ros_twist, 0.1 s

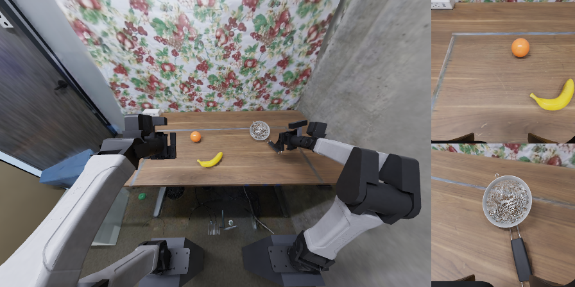R 482 -340 104, 78 31 -54, 35 -94 -4, 74. L 334 256 223, 72 1 -69, 0 -100 -1, 74. Camera 5 41 634, 69 0 -73, -2 -100 -2

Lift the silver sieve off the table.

right_twist: {linear: {x: 0.032, y: -0.025, z: -0.054}, angular: {x: 0.04, y: -0.05, z: 0.16}}
right_gripper: {position: 0.074}
left_twist: {linear: {x: 0.000, y: 0.000, z: 0.000}, angular: {x: 0.00, y: 0.00, z: 0.00}}
left_gripper: {position: 0.074}
